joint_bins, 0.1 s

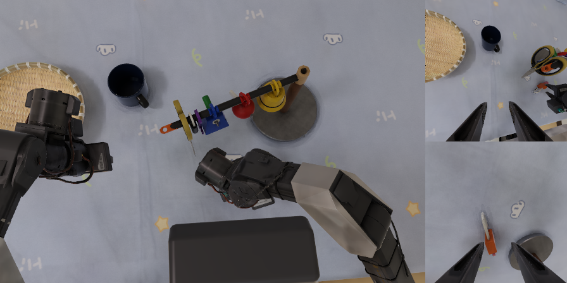R joints 53 125 -93 50 -37 -54, 299 -83 83, 27 -26 -93, 93 31 18, 43. L joints -14 95 -101 69 -8 -15, 326 232 253, 12 -24 -96, -1 -97 24, 33. Camera 168 32 1002, 23 -2 -97, -8 -100 0

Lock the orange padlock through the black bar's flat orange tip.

128 131 125 134 125 124 120 128 128 128 128 128 128 91
